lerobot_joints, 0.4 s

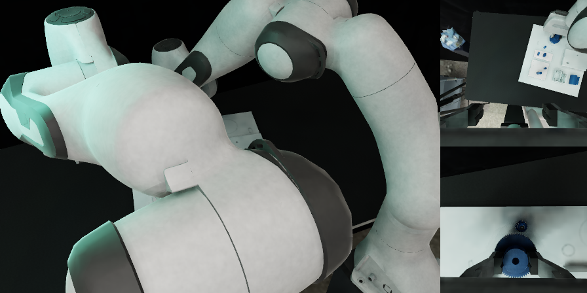R joints 29 43 -6 -103 7 145 79, 593 4 49, 0 -1 -100, -26 -96 1, 31. L joints 1 -39 -1 -158 0 120 45, 332 249 330, 2 1 -100, 0 -100 -1, 78. Camera -301 328 961, 61 -32 -72, -46 -89 0
{"right_j1.pos": 29.2, "right_j2.pos": 42.7, "right_j3.pos": -6.4, "right_j4.pos": -103.4, "right_j5.pos": 7.2, "right_j6.pos": 145.3, "right_j7.pos": 79.1, "right_grip.pos": 40, "left_j1.pos": 0.6, "left_j2.pos": -39.2, "left_j3.pos": -0.9, "left_j4.pos": -157.9, "left_j5.pos": 0.0, "left_j6.pos": 119.7, "left_j7.pos": 45.0, "left_grip.pos": 100}

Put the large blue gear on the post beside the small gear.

{"right_j1.pos": 29.1, "right_j2.pos": 43.2, "right_j3.pos": -6.2, "right_j4.pos": -103.3, "right_j5.pos": 7.4, "right_j6.pos": 145.8, "right_j7.pos": 78.9, "right_grip.pos": 0, "left_j1.pos": 0.6, "left_j2.pos": -39.2, "left_j3.pos": -0.9, "left_j4.pos": -157.9, "left_j5.pos": 0.0, "left_j6.pos": 119.7, "left_j7.pos": 45.0, "left_grip.pos": 100}
